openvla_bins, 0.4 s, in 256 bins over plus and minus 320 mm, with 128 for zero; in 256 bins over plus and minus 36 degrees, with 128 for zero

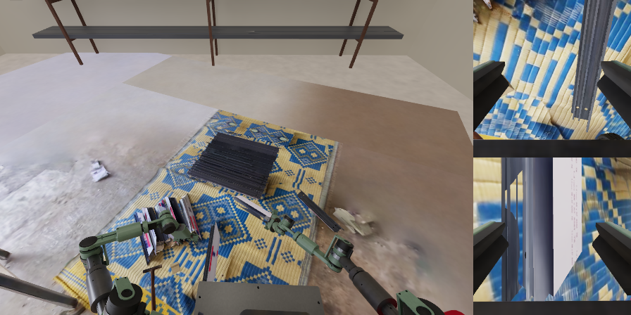R 238 435 1487, -2 6 100, 49 -87 6, 73. L -283 508 1233, 20 69 70, 98 -11 -17, 74. Camera 1418, -1 -70 -72

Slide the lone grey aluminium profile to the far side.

130 131 133 128 128 128 244 128 128 128 128 128 128 254
